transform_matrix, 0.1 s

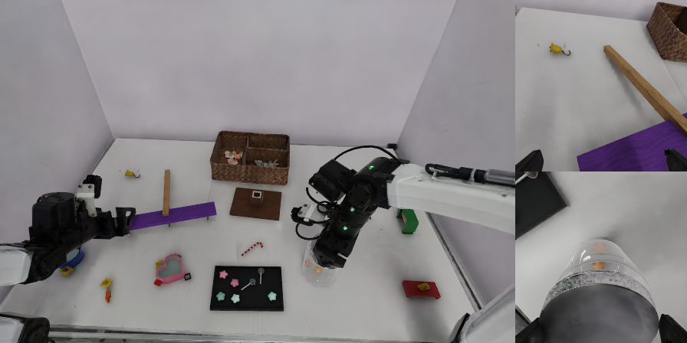R 221 -182 118, 11 11 -99, 87 -50 4, 85. L 322 355 104, 87 -15 -47, -10 -98 15, 93. Camera -163 -11 691, 75 0 -67, 2 -100 2
right matrix: 0.485 0.867 0.110 0.221 0.862 -0.496 0.109 -0.182 0.149 0.042 -0.988 0.118; gripper: 0.085
left matrix: 0.488 -0.096 0.868 0.322 0.081 -0.985 -0.154 0.355 0.869 0.145 -0.472 0.104; gripper: 0.093

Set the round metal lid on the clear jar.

right matrix: 0.486 0.866 0.114 0.228 0.860 -0.497 0.112 -0.176 0.154 0.044 -0.987 0.120; gripper: 0.072
left matrix: 0.487 -0.097 0.868 0.322 0.081 -0.985 -0.155 0.355 0.870 0.146 -0.471 0.104
